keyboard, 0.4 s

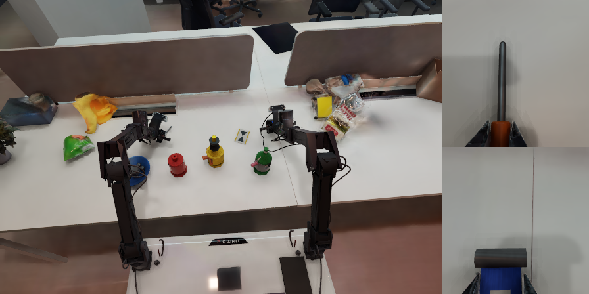R 237 878 744, -12 64 76, 99 0 16, 29. L -308 897 697, 26 80 54, 90 1 -45, 14. Camera 913, -2 82 57, 100 2 0

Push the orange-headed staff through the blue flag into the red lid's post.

R> a73 r61 s33 i9 q17 l10 x29 L> r10 s1 x14
